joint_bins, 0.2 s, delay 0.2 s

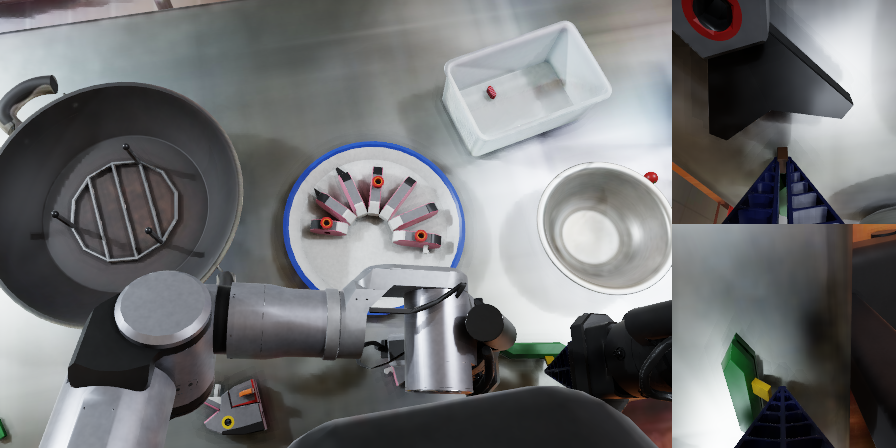R joints -18 -104 60 -136 -66 32 60, 149 -294 26, 2 18 -98, -98 18 2, 0. L joints -75 7 -82 -88 61 59 -92, 192 -216 15, -6 -37 -93, 99 -16 0, 7. Camera 155 11 838, 30 -5 -95, -17 -99 0

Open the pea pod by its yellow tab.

124 127 125 131 115 131 119 0 128 128 128 128 128 128 128 0
